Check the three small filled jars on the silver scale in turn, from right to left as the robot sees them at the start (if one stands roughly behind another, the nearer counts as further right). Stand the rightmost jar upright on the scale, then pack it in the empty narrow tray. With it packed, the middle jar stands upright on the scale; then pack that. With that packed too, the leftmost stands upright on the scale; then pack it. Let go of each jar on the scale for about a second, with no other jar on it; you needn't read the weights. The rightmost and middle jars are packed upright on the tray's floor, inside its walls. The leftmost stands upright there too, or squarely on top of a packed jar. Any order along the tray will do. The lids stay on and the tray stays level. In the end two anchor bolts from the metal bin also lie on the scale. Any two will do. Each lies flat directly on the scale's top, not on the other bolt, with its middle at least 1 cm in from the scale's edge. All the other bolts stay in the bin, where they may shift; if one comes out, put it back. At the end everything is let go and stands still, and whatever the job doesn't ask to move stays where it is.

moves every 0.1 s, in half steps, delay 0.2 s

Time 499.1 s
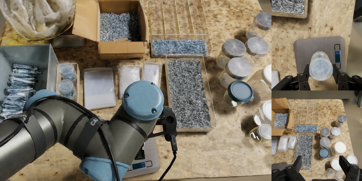C563 R584584330496587549600501506088 L502671293500600500512500401055

L499504498500500500521
L499504498500500500521
L499502498500500500515
hold
hold
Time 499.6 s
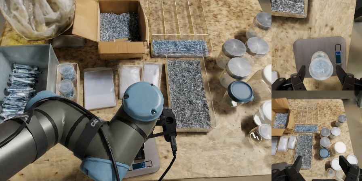C563 R584584330496587549600501506088 L502672293500600500512500401075

hold
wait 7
L500500500500500500460
L500502500500500500460
L500502500500500500460
L500500500500500500460
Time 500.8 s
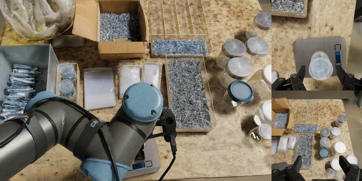C563 R584584330496587549600501506088 L502672293500600500512500401067

L499500498500500500460
L499500498500500500460
L499492498500500500460
L498484501
L493468505
